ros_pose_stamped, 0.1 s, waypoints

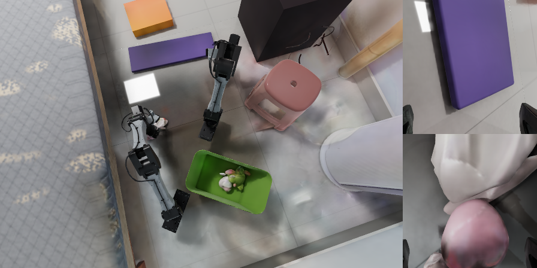R -334 95 47, 1 -1 -100, 100 -7 1, 94. L -147 704 119, -66 32 -68, -31 71 63, 86. Camera 47 -11 1180, -7 18 -98, 93 36 0
right_pose: {position: {x: -0.3343, y: 0.0952, z: 0.0474}, orientation: {x: 0.731, y: 0.682, z: -0.002, w: 0.007}}
right_gripper: {position: 0.0943}
left_pose: {position: {x: -0.1473, y: 0.7040, z: 0.1187}, orientation: {x: 0.268, y: -0.876, z: -0.271, w: 0.295}}
left_gripper: {position: 0.0863}

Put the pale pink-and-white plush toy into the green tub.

right_pose: {position: {x: -0.3321, y: 0.0945, z: 0.0188}, orientation: {x: 0.725, y: 0.688, z: -0.001, w: 0.012}}
right_gripper: {position: 0.0934}
left_pose: {position: {x: -0.1476, y: 0.7035, z: 0.1182}, orientation: {x: 0.267, y: -0.878, z: -0.269, w: 0.293}}
left_gripper: {position: 0.0860}
